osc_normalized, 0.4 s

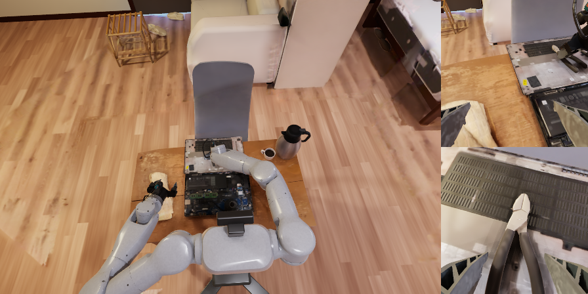R 586 68 20, 48 13 -87, 26 -97 0, 55. L 358 309 165, 80 -19 -57, -23 -97 0, 83. Camera -90 40 1285, 50 -1 -87, -6 -100 -2

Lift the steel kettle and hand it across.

[-0.001, 0.002, 0.046, 0.002, -0.001, 0.006, -0.40, 0.000, 0.000, 0.000, 0.000, 0.000, 0.000, -1.00]
